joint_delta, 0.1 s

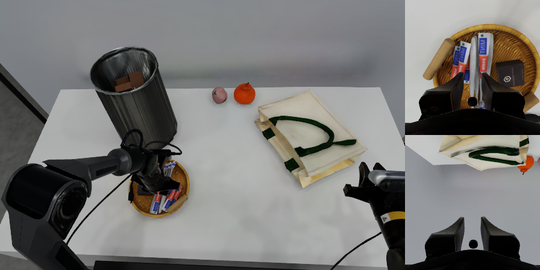R joints -11 55 -9 -6 -22 4, 276 -318 271, 95 -6 -31, 6 100 1, 24. L joints -20 107 -49 5 35 -14, 275 216 82, 2 0 -100, 15 99 1, 26. Camera -9 7 851, 54 10 -84, 7 -99 -8

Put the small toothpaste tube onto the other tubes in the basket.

R500500500500500500501 L578322588504520500509
